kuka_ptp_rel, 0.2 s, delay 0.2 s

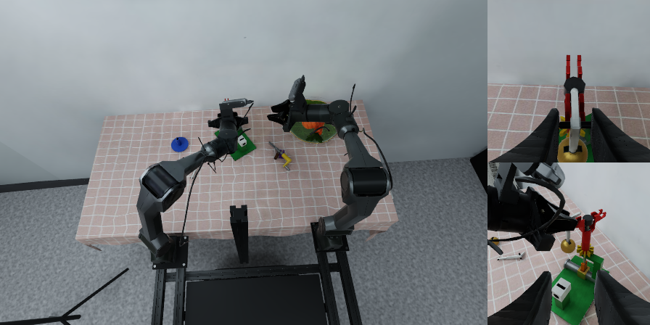R joints -5 89 -68 72 62 -98, 372 -127 287, 39 82 -42, 90 -44 -1, 32. L joints -45 108 -78 74 41 -99, 440 34 216, 87 2 -49, 2 -100 0, 21. Camera -187 8 1011, 46 -2 -89, -8 -100 -2

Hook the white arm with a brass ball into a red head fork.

R: GRIP(32.2)
L: PTP_REL {A1 0.31, A2 0.37, A3 -0.55, A4 -0.12, A5 -0.21, A6 0.38}
L: GRIP(0.0)
